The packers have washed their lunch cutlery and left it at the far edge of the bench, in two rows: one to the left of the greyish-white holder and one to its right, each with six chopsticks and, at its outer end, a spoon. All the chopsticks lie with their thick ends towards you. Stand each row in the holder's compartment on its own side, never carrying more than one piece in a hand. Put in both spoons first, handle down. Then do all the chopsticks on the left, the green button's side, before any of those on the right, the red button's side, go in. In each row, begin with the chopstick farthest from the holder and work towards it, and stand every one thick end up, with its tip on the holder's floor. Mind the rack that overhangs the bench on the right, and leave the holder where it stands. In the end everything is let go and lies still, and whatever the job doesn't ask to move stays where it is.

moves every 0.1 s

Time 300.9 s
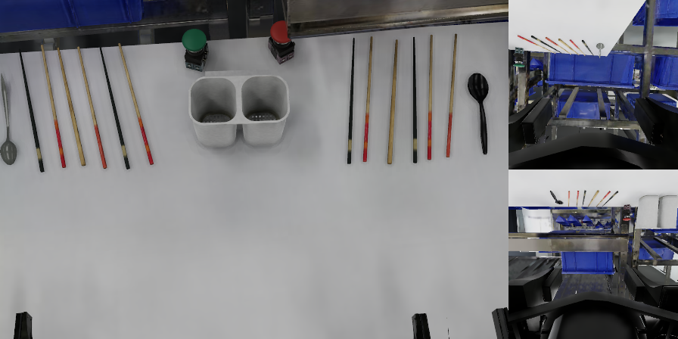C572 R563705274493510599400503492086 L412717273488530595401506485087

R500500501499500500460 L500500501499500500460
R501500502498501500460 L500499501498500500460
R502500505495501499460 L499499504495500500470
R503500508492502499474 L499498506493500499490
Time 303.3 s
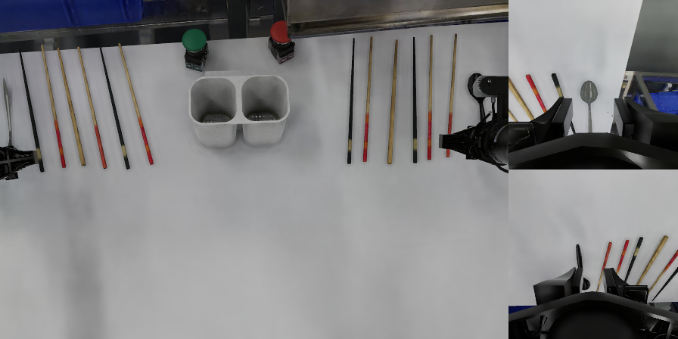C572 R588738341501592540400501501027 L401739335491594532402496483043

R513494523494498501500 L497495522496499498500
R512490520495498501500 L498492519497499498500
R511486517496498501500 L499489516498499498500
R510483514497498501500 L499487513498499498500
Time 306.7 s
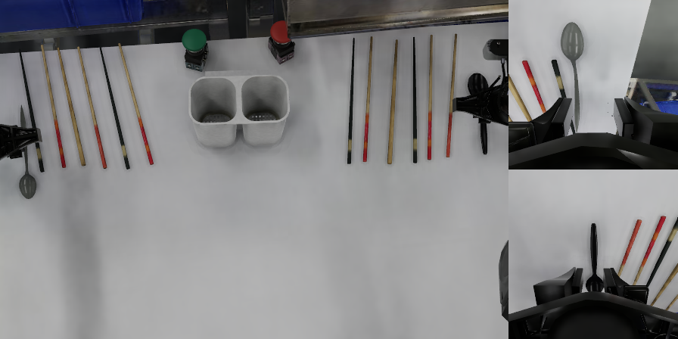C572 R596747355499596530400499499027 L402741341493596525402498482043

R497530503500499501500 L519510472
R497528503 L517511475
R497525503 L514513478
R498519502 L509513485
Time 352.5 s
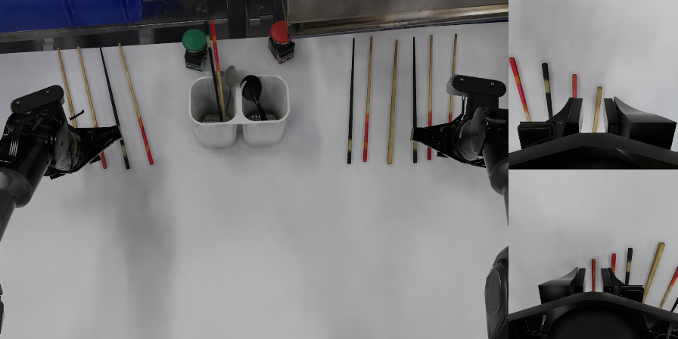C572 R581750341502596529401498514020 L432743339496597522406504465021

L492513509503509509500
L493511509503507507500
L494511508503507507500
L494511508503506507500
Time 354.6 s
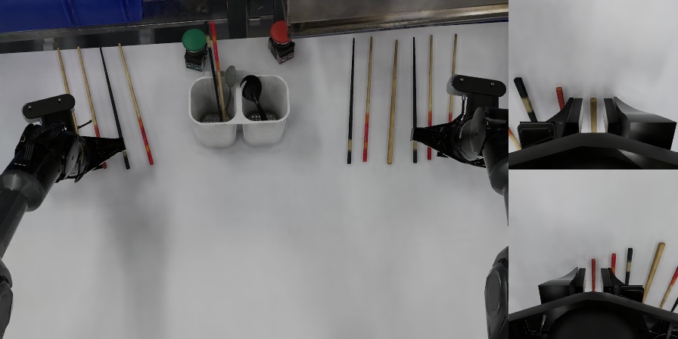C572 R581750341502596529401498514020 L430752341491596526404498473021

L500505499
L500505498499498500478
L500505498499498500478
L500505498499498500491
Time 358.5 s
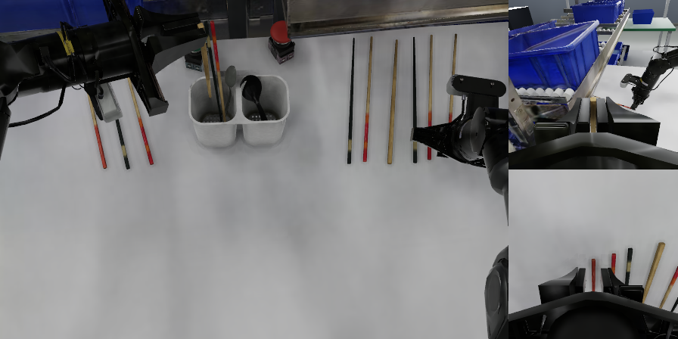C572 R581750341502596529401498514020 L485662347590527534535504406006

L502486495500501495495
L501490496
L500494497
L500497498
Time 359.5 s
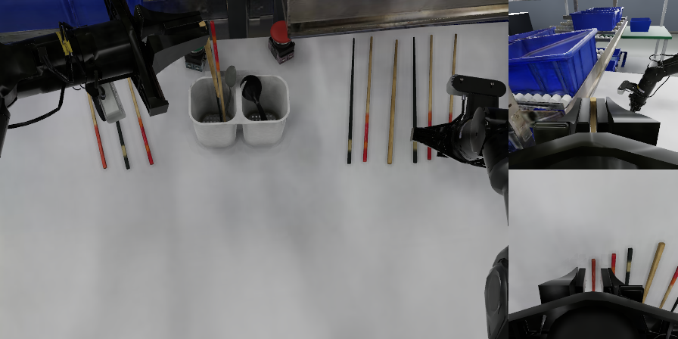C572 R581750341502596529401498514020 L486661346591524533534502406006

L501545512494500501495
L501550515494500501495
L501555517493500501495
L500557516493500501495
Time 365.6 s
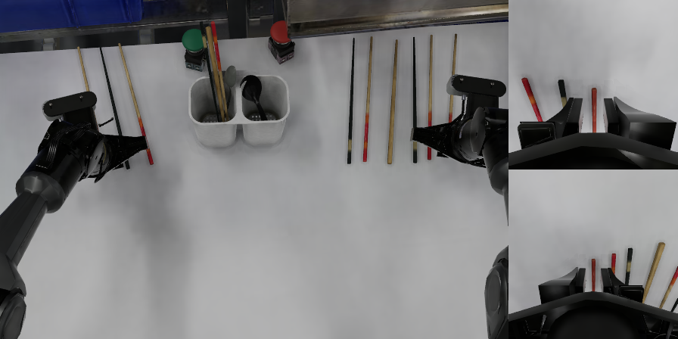C572 R581750341502596529401498514020 L439748339491596526404498474021

L499514499
L499514500
L499513501
L500510501
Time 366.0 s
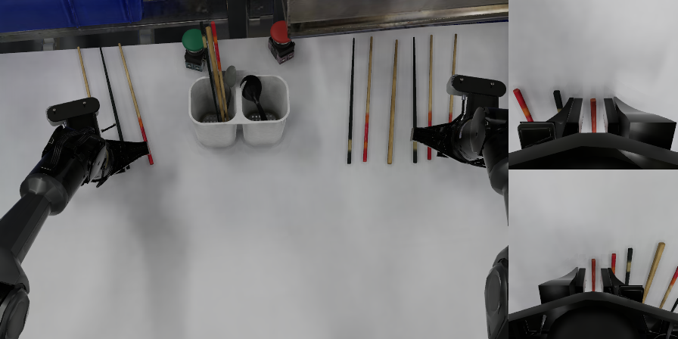C572 R581750341502596529401498514020 L439752339491596526403498475021

L500507501
L499505500
L499505499
L499505499499498500479
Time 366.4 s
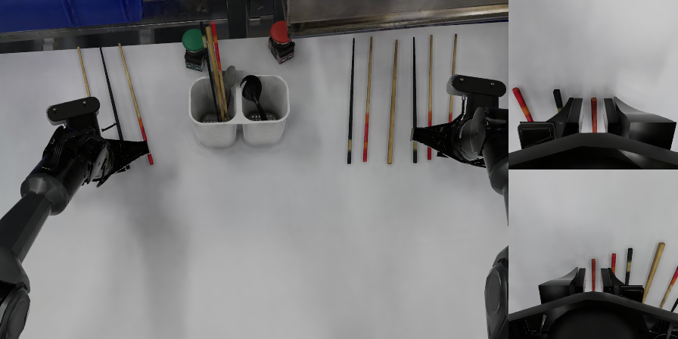C572 R581750341502596529401498514020 L439752339491596527403498475015

L500505499499498500479
L500505498499498499491
L500505498
L500505498
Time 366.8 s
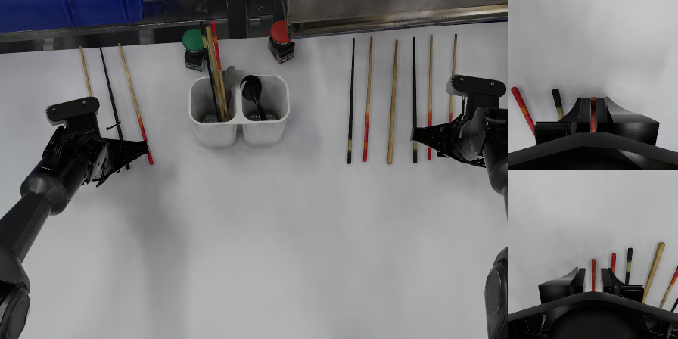C572 R581750341502596529401498514020 L439752339491596527403498474005

L500505498
L500499498
L500493498
L501483498500498499496
L502473498
L510460499505491491496
L519449502510485483496
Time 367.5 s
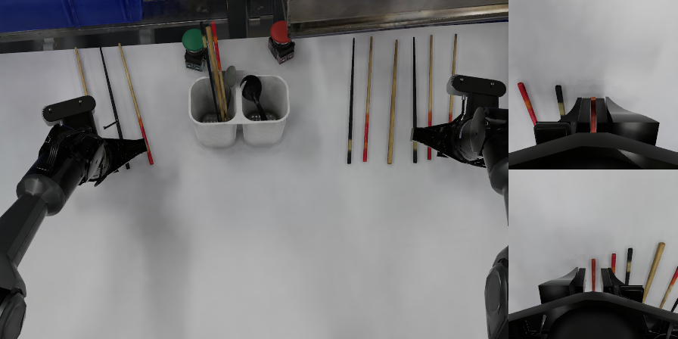C572 R581750341502596529401498514020 L440747338493596527405501469005

L528434504511476473496
L532427503509471466496
L535420502502469461496
L536413502497469458496
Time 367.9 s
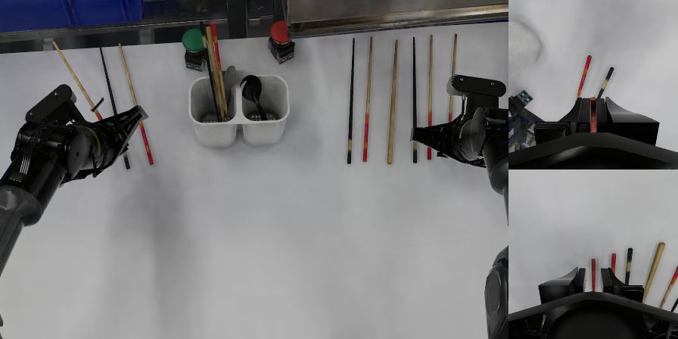C572 R581750341502596529401498514020 L450728339515593533425532442005

L536409501493473457496
L537407499491477457496
L537406497491480457496
L538405496491481457496
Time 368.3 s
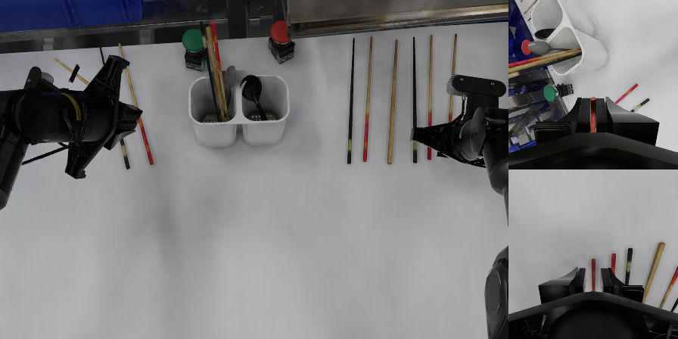C572 R581750341502596529401498514020 L459704340543585532463549421005

L537403496491481455496
L536400497490481454496
L537400499487482451496
L537400500485483448496
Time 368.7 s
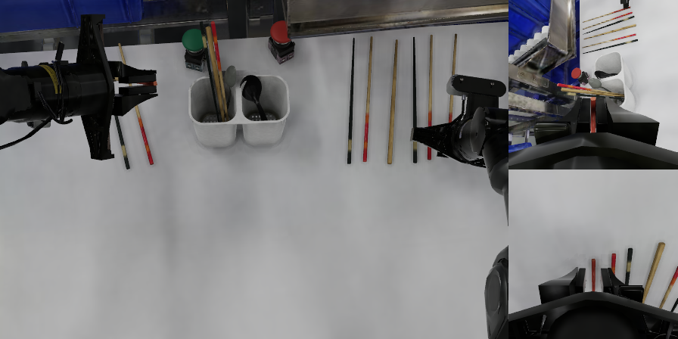C572 R581750341502596529401498514020 L469679341567564536505545411005

L538414502483488450496
L537428505482492452496
L533448509483496459496
L530460510485498465496
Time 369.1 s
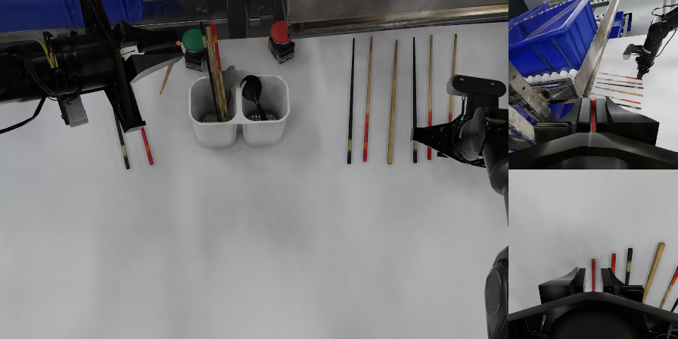C572 R581750341502596529401498514020 L479665344584541536531518407005

L524467506490500473496
L519470502494500478496
L513469497498501484496
L509469495500501487496
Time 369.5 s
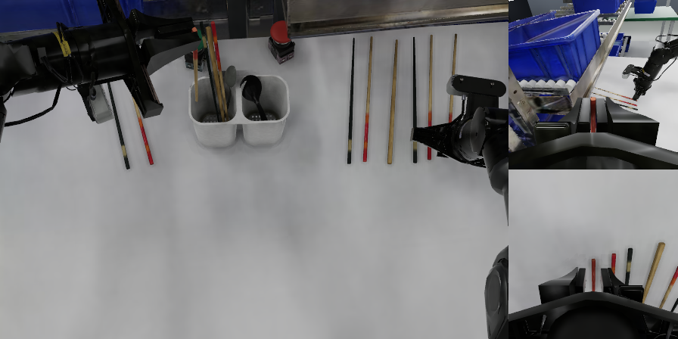C572 R581750341502596529401498514020 L483665347588533535535506406005

L507470494501502489496
L507470493502502489496
L507470492502502489496
L506470492502502490496
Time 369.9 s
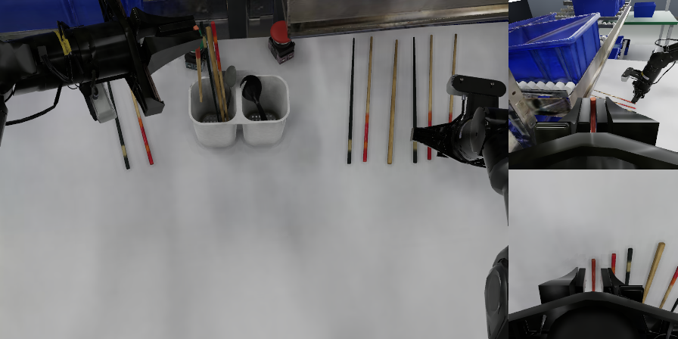C572 R581750341502596529401498514020 L483664347589531534535504406005

L505473493502501491496
L504478494502501493496
L503484495501501495496
L501490496
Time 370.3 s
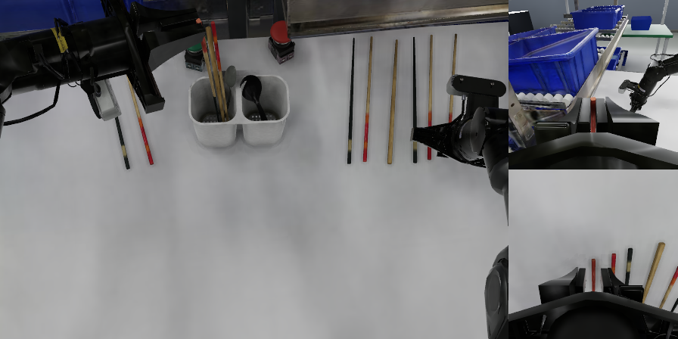C572 R581750341502596529401498514020 L485659346591524534534503406005

L500495498
hold
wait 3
L500512503499500501496
L500523506497500501496
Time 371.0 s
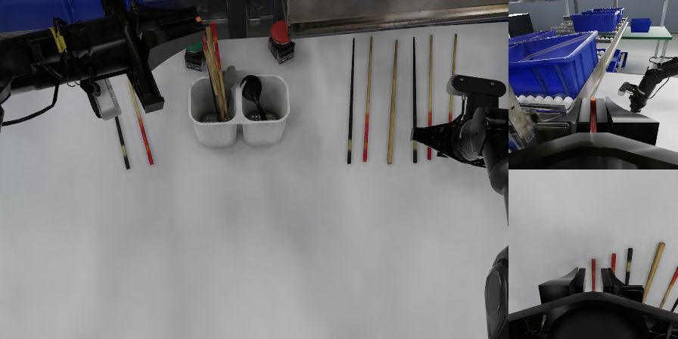C572 R581750341502596529401498514020 L485658346591524534534503406005

L500536509495500501496
L500544512494500501496
L500551515494500501496
L500555516493500501496
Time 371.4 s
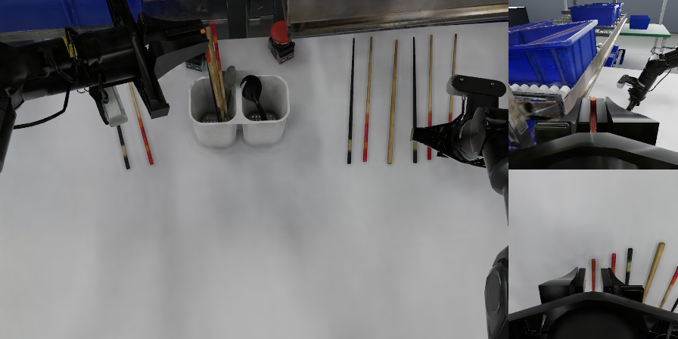C572 R581750341502596529401498514020 L485669348591525532533499406005

L499556516493500501496
L499555515492500501496
L499550513493500501496
L499547510493501501496
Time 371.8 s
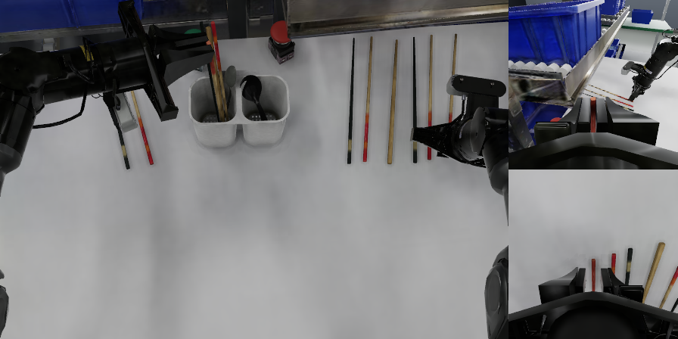C572 R581750341502596529401498514020 L486683352591528531534493406005

L499540507494501501496
L499535505495502501496
L499527502496502500496
L499521500497502500496
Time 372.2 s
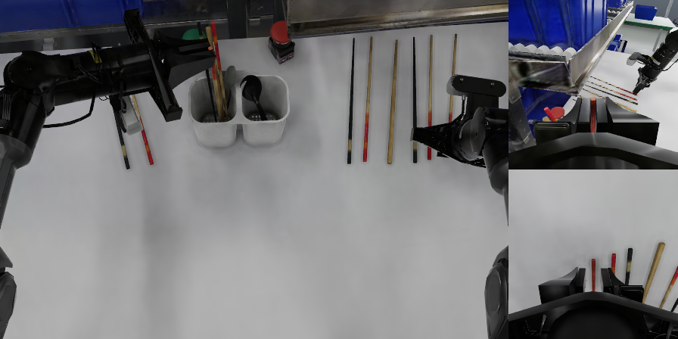C572 R581750341502596529401498514020 L486692355590530531535489407005

L499514498498502500518
L499510496498502500518
L499509496498502501513
L499509496498502501500
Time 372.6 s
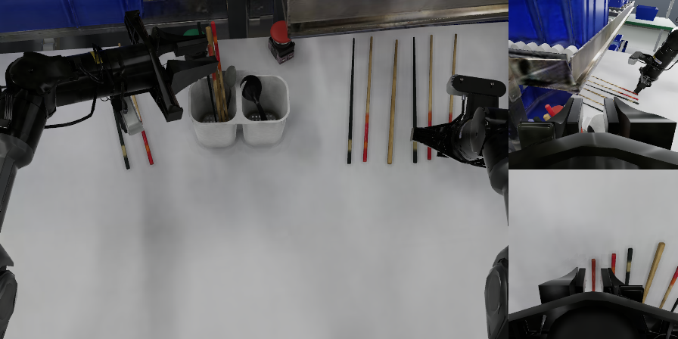C572 R581750341502596529401498514020 L486693355590529531536489407022

L499509495498503501500
L499509495498503501500
L499508495498503500500
L500506495
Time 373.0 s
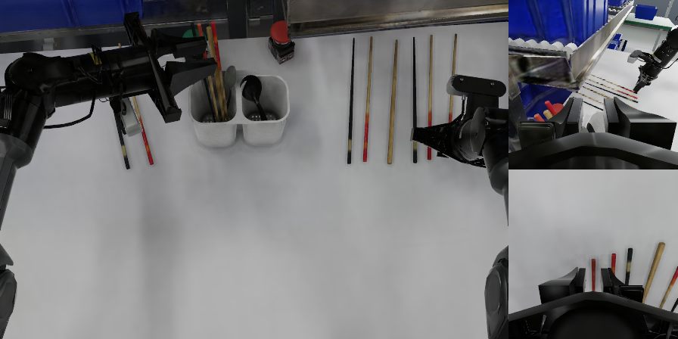C572 R581750341502596529401498514020 L485694355590530530535488407022

L501504496
L501501498
hold
hold
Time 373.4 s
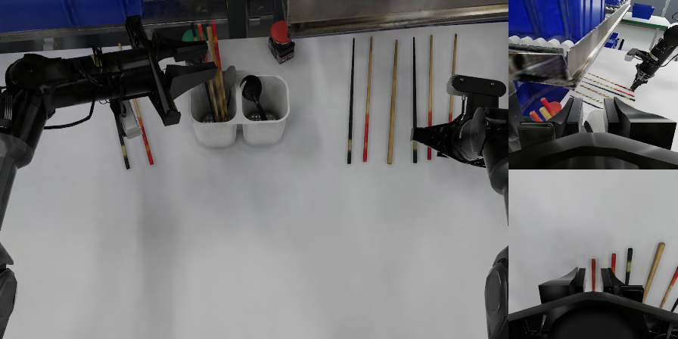C572 R581750341502596529401498514020 L486695354591530529534487407022

L497494499
L495488498
L487483496501500502500
L482477494503499503500
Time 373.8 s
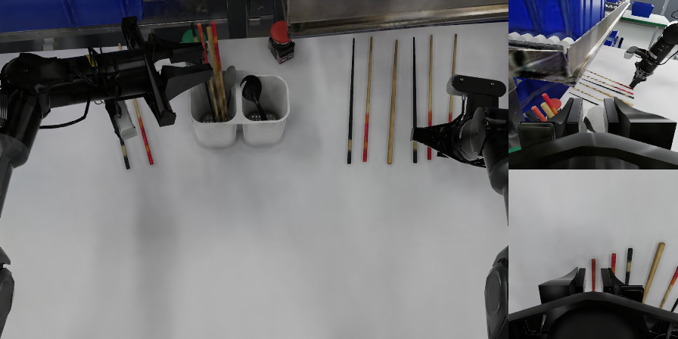C572 R581750341502596529401498514020 L483695354591532528533487407022

L467483488509501510500
L454492483513502516500
L443516474519508527500
L438535469522512536500
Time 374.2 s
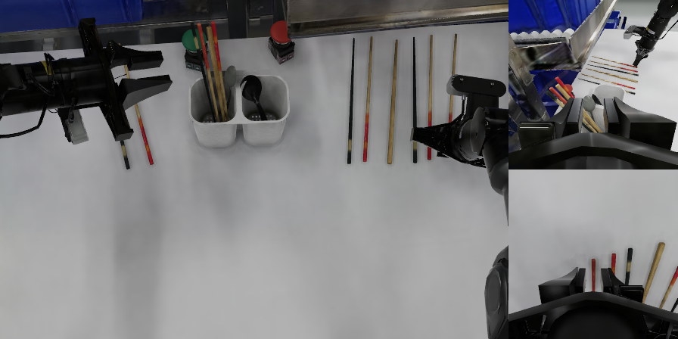C572 R581750341502596529401498514020 L468694348585545529529507405022

L447550471524519543500
L456557476523523546500
L470561484521528546500
L477563491520530546500
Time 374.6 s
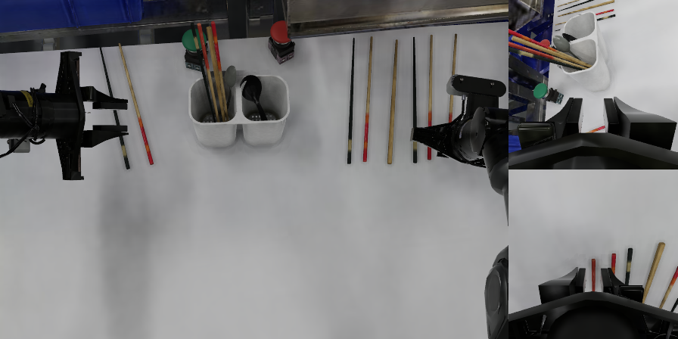C572 R581750341502596529401498514020 L454710339564574521491535407022

L483563498519532546500
L485565502518534546500
L485564505516536546500
L484562505515538546500
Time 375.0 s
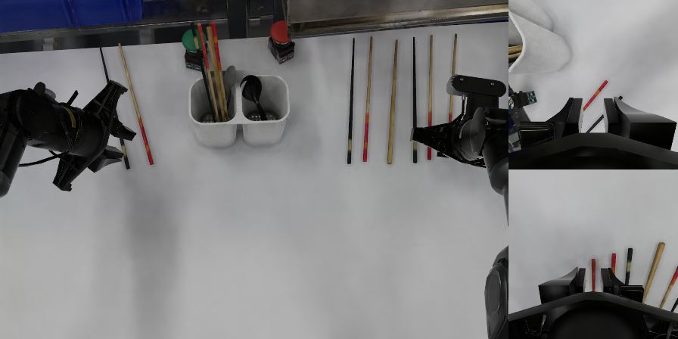C572 R581750341502596529401498514020 L451727337533593516441533426022

L486555508514537543500
L487549510514536541500
L489539512513532535500
L491532514512529530500
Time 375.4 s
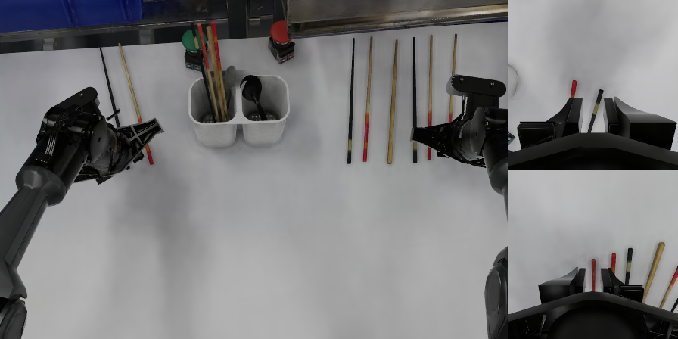C572 R581750341502596529401498514020 L450741336504598517411511455022

L492522514510522522500
L493514514509517517500
L493507513508512512500
L493504512507509509500
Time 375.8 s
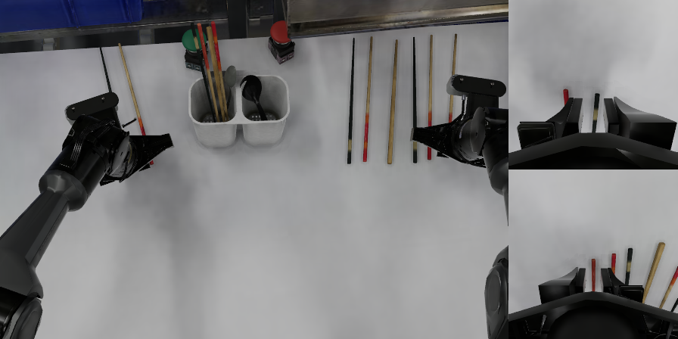C572 R581750341502596529401498514020 L450746336495598520406502467022

L494502512506507507500
L494502511506506506500
L494501511506506506500
L495501511506506506500
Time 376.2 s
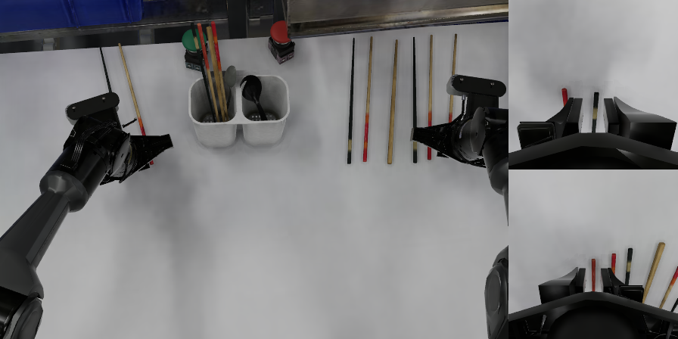C572 R581750341502596529401498514020 L450746337494597522405501469022

L495501510505506505500
L496501507503504504500
L496500504502503503500
L497499502
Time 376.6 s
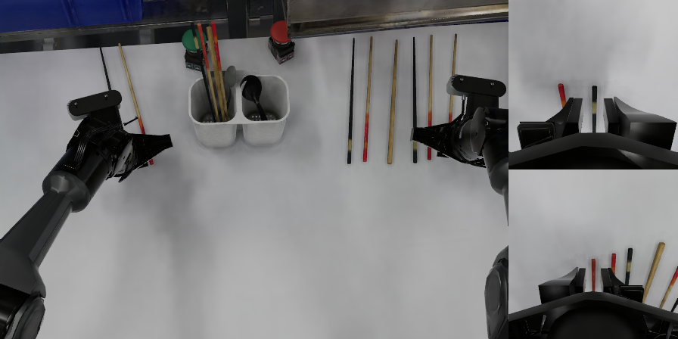C572 R581750341502596529401498514020 L449747339491596525404499473022

hold
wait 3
L500503499
L500508497
L500512498
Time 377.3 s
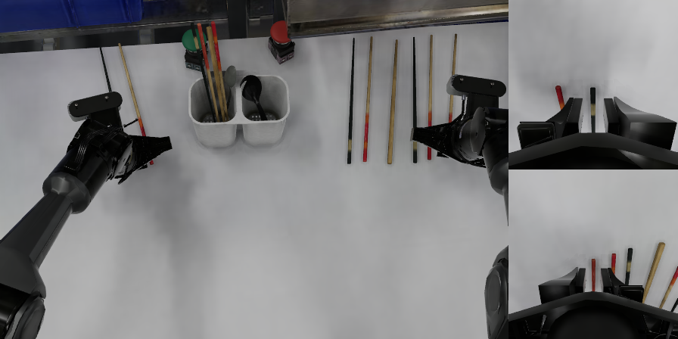C572 R581750341502596529401498514020 L448748339491596526403498474022

L500514499
L501514500
L501515500
L500512500
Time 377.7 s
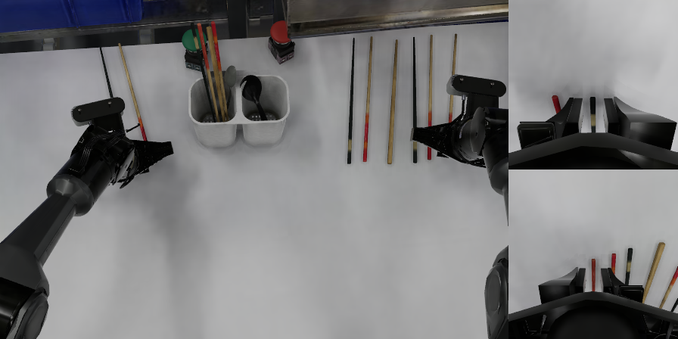C572 R581750341502596529401498514020 L449752338491596526403498474022

L500509500
L500506500
L500505499
L500506498499498500478
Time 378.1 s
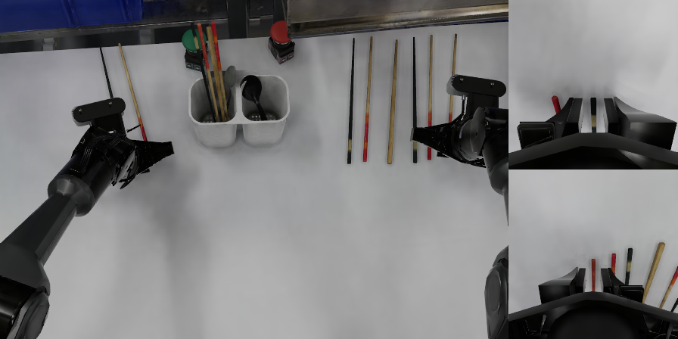C572 R581750341502596529401498514020 L449752339491596527403498475015

L500505499499498500478
L500506498499498499491
L500505498
L500505498
L500505498
L500499498
L500492498
L498483498
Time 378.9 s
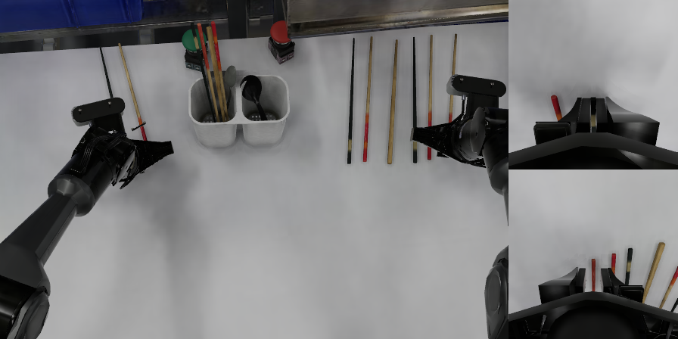C572 R581750341502596529401498514020 L448752339491596527403498474005

L496473498500498499496
L486460499503492494496
L478447503508486488496
L480434506510478479496
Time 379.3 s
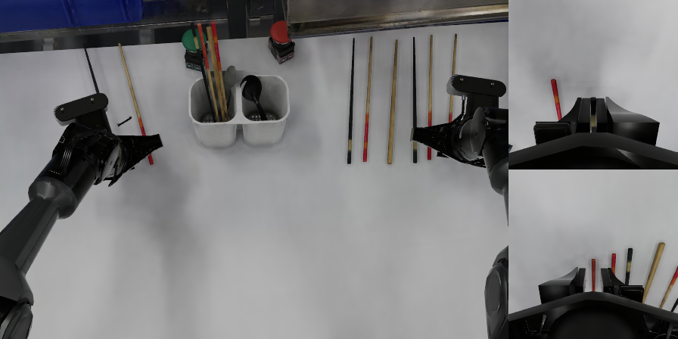C572 R581750341502596529401498514020 L445743338495596528407506465005

L486428506510471472496
L510421506505469464496
L528418504500469459496
L543416501495474457496
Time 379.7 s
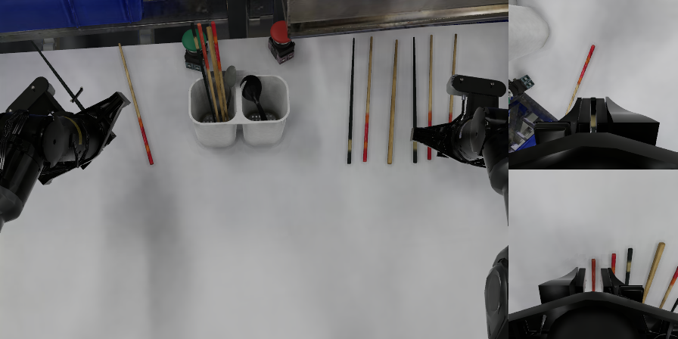C572 R581750341502596529401498514020 L446722339518593533432536436005

L550413500494477456496
L549410498492479456496
L547408496491480456496
L542403495490480454496
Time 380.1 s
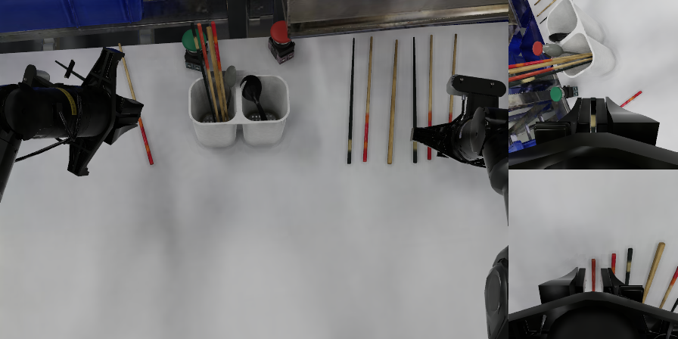C572 R581750341502596529401498514020 L461700340547582532470549418005

L537399495490480453496
L534397498487480450496
L534397501486482447496
L537409503484487448496
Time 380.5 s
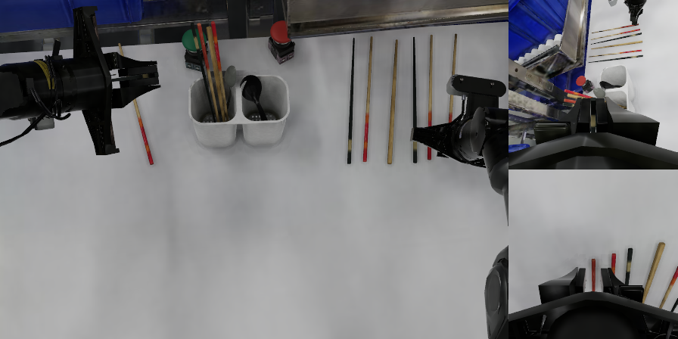C572 R581750341502596529401498514020 L470675341572559537514540409005

L539422505483492450496
L536443508483496458496
L533456509485498464496
L525465506489500472496
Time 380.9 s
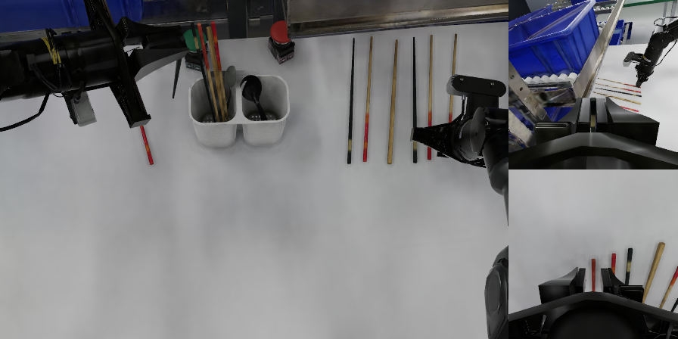C572 R581750341502596529401498514020 L480665345586537535533513406005

L519469503493501478496
L512469499498501484496
L508469496501501487496
L507468493502501489496
